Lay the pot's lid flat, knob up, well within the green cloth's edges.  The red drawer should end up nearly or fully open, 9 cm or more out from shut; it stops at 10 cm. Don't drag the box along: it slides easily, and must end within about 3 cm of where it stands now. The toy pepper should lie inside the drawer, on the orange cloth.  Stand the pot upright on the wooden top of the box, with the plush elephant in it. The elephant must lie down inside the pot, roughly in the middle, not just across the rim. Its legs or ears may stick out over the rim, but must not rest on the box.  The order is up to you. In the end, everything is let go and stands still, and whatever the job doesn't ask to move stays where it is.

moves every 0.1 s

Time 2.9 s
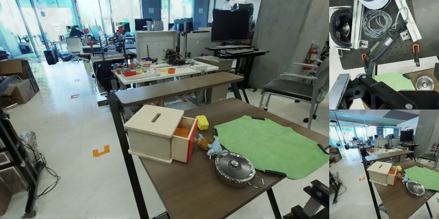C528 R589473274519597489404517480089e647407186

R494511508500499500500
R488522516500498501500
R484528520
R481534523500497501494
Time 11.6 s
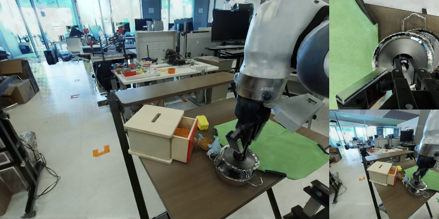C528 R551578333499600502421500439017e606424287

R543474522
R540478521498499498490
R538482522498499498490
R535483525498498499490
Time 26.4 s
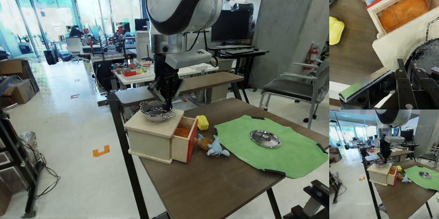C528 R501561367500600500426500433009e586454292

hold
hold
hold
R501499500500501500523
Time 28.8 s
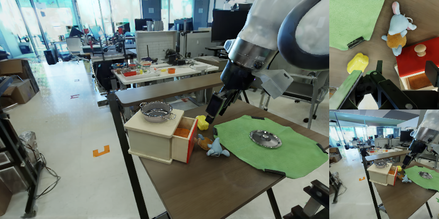C528 R536563354474595518434496425067e610423288

R511506483505495505509
R504507487505495506509
R501509488505495506507
R499511488505495506500
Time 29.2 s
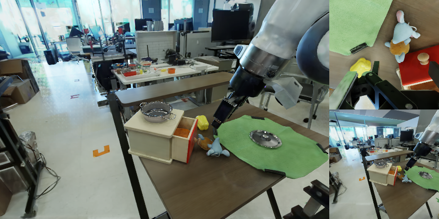C528 R541566352470593521435497424076e611424289

R497511488504495506500
R495510488504495505500
R495508489504495505500
R495507489504495505500
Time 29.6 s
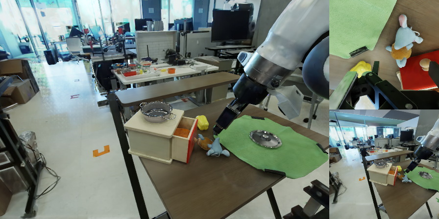C528 R541570352468592523437497423076e610426290

R495507489503496505500
R494504489502496504500
R494501489502496504500
R493498490502496503500
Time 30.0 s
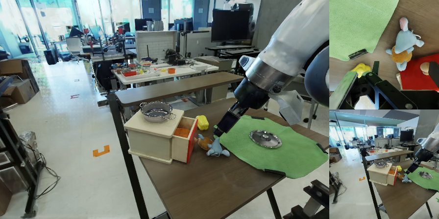C528 R542572352466591524437497422076e610428292

R493497490502497503500
R493497490502497503500
R493497490502497503500
R495498490501498503500
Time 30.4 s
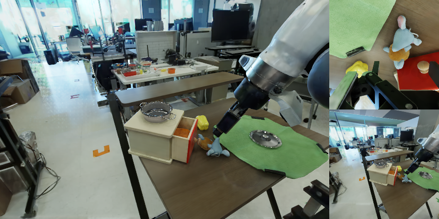C528 R541571350464590524439497421076e609428291

R498499493
R499499496
hold
hold
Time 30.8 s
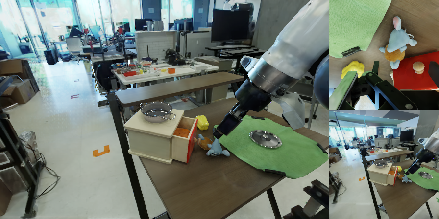C528 R540571349463590524440497420076e609428291

hold
hold
R496512506501501499500
R492524511503501499500
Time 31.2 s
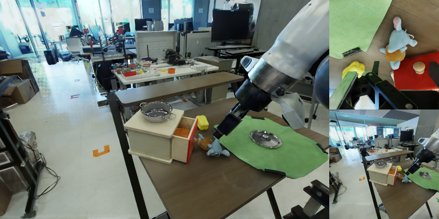C528 R540572349463590525439497421076e608429292

R490524511503501499500
R485529512503501499500
R484529513
R485528514502502500500
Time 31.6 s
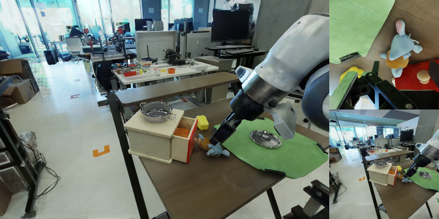C528 R539578350464590526439499421076e603433292

R487524514
R489521513
R490518512
R491516511
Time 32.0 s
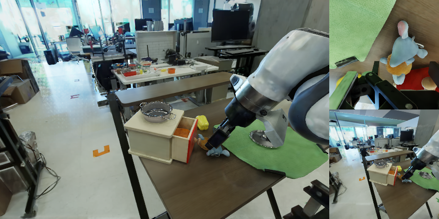C528 R536584352464589527439499421076e600439294

R492515509
R492514508
R492514508
R492513508
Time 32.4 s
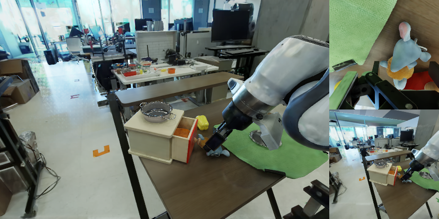C528 R535587353464589527439499421076e599442295

R493510507
R495508507
R496506506
R496504506
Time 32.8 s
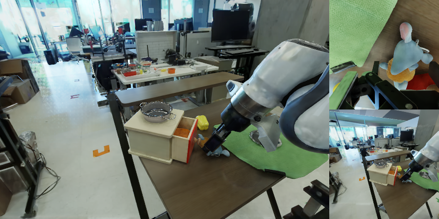C528 R535588353464589527439499421076e598444296

R496504505
R496504505
R496504504
R498503503
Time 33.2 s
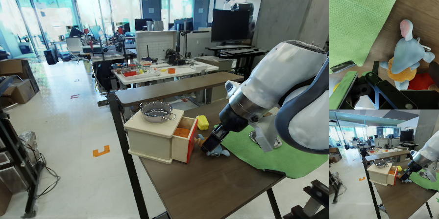C528 R534588354464589528437499422076e597444296

R499502502
hold
hold
hold
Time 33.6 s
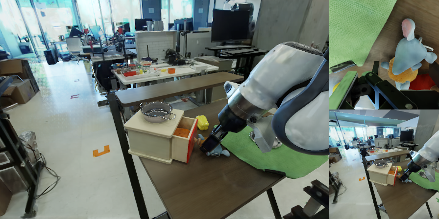C528 R534589355464589528438500422076e597445296

hold
hold
R501499499500500499460
R501499498500500499460
